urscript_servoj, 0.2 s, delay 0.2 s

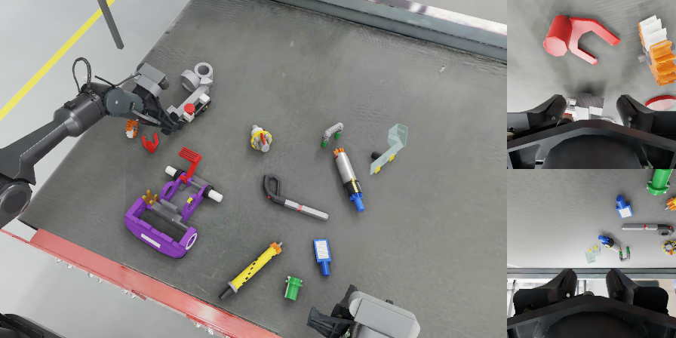R joints -19 52 -35 33 29 -41, 281 -328 179, 82 -3 -56, 4 100 0, 34. L joints 0 133 -112 -10 40 17, 586 208 34, 54 -15 -83, 27 96 0, 64. Camera 131 -195 760, 46 17 -87, 35 -94 0
servoj([-0.3375, 0.9086, -0.6179, 0.5793, 0.4977, -0.7155]) # right
rq_move(154) # right
servoj([-0.0048, 2.3222, -1.9478, -0.1720, 0.6951, 0.2916]) # left
rq_move(65) # left

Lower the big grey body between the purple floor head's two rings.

rq_move(151) # right
servoj([-0.0075, 2.3650, -1.9840, -0.1856, 0.6913, 0.3015]) # left
rq_move(63) # left
